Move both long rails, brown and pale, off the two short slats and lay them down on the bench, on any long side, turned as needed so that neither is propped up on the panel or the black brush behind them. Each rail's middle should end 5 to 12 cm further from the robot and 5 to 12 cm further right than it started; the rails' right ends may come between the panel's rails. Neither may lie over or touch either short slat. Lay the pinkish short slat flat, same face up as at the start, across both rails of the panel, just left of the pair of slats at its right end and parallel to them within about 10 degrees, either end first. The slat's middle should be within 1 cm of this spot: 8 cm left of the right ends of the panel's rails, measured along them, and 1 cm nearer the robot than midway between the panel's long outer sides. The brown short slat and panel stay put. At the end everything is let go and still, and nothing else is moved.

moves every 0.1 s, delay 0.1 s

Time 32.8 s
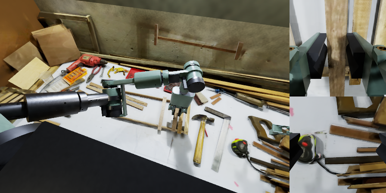C553 R643648302508597523592501461077e638628239 L540672345501600500596499473022e464601337 E520554

L499511498e496495509
L500508499e496492513
L500506502
L501503501
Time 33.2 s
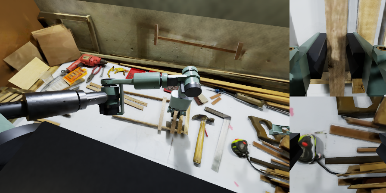C553 R643648302508597523592501461077e638628239 L540676344501600500596499473022e463600338 E520554

hold
L500500500500499500514
L500500500500499500512
L500500500500500500510e499494508
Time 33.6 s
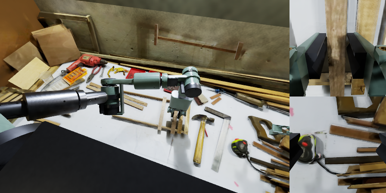C553 R643648302508597523592501461077e638628239 L540676344501600500596499473028e463600339 E520554

Le499493508
hold
hold
L500488500
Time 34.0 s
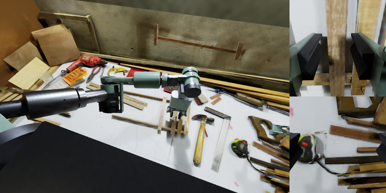C553 R643648302508597523592501461077e638628239 L540677344501600500596499473033e463599340 E520554

L499476500
L497464500500500500540
L495457499500500500540e498478521
L485456496500500500532e491481525
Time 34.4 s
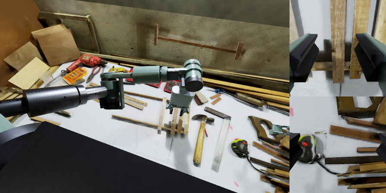C553 R643648302508597523592501461077e638628239 L539663343501600500596499473062e462595344 E520554

L475457495500500500513
L475468494
L479478495
L489490497
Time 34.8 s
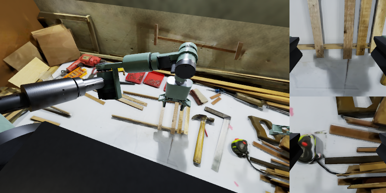C553 R643648302508597523592501461077e638628239 L530648342501600500596499473074e458591351 E520554

L496498499e497494507
Le498494506
hold
hold
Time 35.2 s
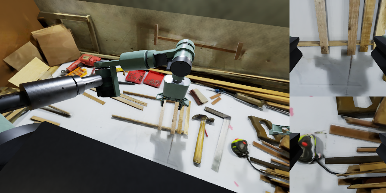C553 R643648302508597523592501461077e638628239 L529648341501600500596499474074e457590353 E520554

hold
hold
hold
hold
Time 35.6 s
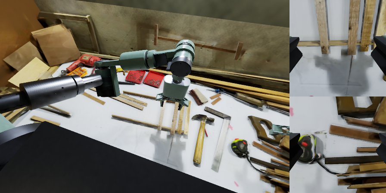C553 R643648302508597523592501461077e638628239 L528648341501600500596499473074e457590353 E520554

hold
hold
hold
hold
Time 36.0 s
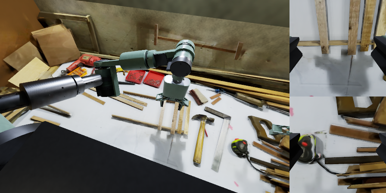C553 R643648302508597523592501461077e638628239 L528648341501600500596499473074e457590353 E520554

hold
hold
hold
hold
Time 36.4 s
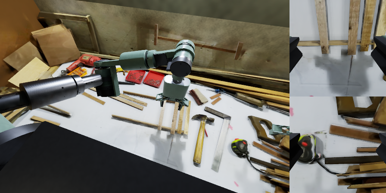C553 R643648302508597523592501461077e638628239 L528648341501600500596499473074e457590353 E520554

hold
hold
hold
hold
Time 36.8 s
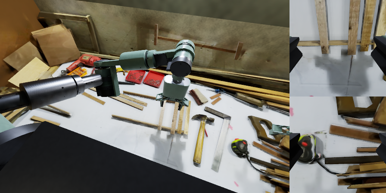C553 R643648302508597523592501461077e638628239 L528648341501600500596499473074e457590353 E520554

done
